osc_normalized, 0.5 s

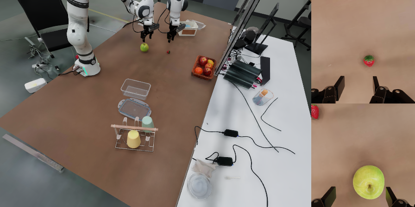R 263 -23 115, 1 -1 -100, -27 -96 1, 87. L 469 85 127, 0 0 -100, -23 -97 0, 54. Camera 844 -1189 863, -20 56 -81, 90 43 8

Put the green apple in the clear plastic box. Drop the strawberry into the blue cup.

[-0.069, -0.031, -0.035, 0.000, -0.001, -0.006, -1.00, 0.020, -0.089, -0.019, 0.000, 0.000, 0.000, -0.22]
